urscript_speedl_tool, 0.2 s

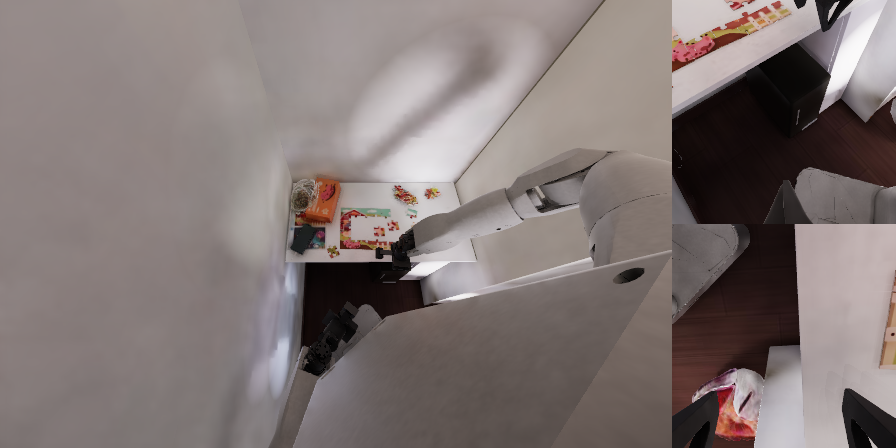R 265 933 268, 1 100 -2, 8 2 100, 65. L 47 801 59, 47 63 62, 79 1 -61, 0. Base. Head -38 65. Camera 983, 0 90 43, 100 0 0

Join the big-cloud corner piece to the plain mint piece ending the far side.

speedl(in_tool([-0.038, 0.119, -0.007, 0.07, 0.00, 0.06]), a=5) # right
rq_move(69) # right
speedl(in_tool([0.000, 0.000, 0.000, 0.00, 0.00, 0.00]), a=5) # left
rq_move(255) # left
set_base([0.000, 0.000, 0.00])
set_head([0.00, 0.00])
